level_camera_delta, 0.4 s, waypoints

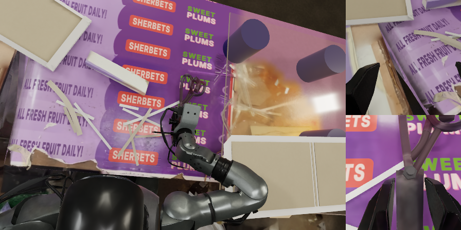R 199 679 108, 10 68 73, 99 0 -13, 30. L -332 546 45, 47 59 66, 82 -2 -57, 82. Camera 717, 24 96 14, 97 -25 0

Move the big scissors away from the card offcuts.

R472490660508464500470 L500500500
